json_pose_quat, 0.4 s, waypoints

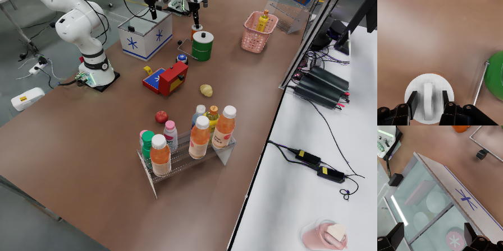R 94 -96 261, -28 44 -85, 65 -57 -51, 87. L 281 174 114, 21 13 -97, 49 -87 -1, 40. Camera 867 -1152 877, -24 54 -81, 88 47 5
{"right": {"position": [0.094, -0.096, 0.261], "rotation": [0.269, -0.885, -0.378, 0.042], "gripper": 0.087}, "left": {"position": [0.281, 0.174, 0.114], "rotation": [0.036, -0.960, -0.250, -0.120], "gripper": 0.040}}

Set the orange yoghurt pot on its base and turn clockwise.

{"right": {"position": [0.144, -0.153, 0.215], "rotation": [0.396, -0.728, -0.559, 0.018], "gripper": 0.088}, "left": {"position": [0.279, 0.175, 0.116], "rotation": [0.035, -0.961, -0.249, -0.119]}}
